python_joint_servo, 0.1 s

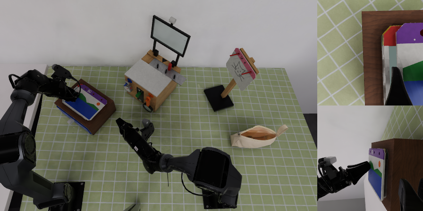R joints 69 114 -47 39 -52 66, 270 101 116, 77 61 -20, -10 -19 -98, 14. L joints 10 104 -75 -28 54 61, 400 304 129, 36 -35 -86, -57 -82 9, 30. Camera -9 4 851, 44 -8 -90, -2 -100 7
right.servo_j([1.208, 1.986, -0.828, 0.684, -0.916, 1.152])
right.gripper.move(0.014)
left.servo_j([0.182, 1.809, -1.311, -0.491, 0.943, 1.058])
left.gripper.move(0.030)

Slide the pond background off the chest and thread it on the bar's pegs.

right.servo_j([1.270, 2.121, -0.882, 0.657, -1.124, 1.293])
left.servo_j([0.125, 1.763, -1.238, -0.503, 0.908, 1.032])
